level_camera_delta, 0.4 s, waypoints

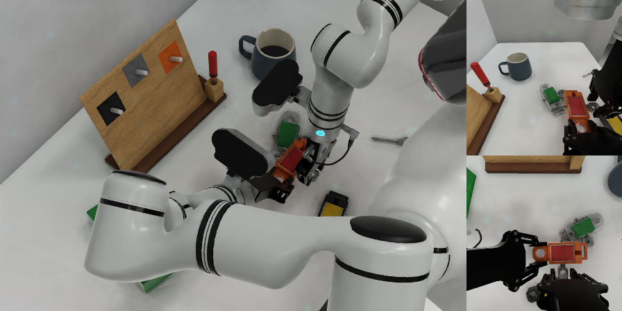R 139 1005 542, 0 100 0, 63 0 78, 32. L 79 1011 532, 44 71 55, 78 0 -62, 32. Camera 1079, 0 87 50, 100 0 0

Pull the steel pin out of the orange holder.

R500508500500499500475 L500500500500500500489
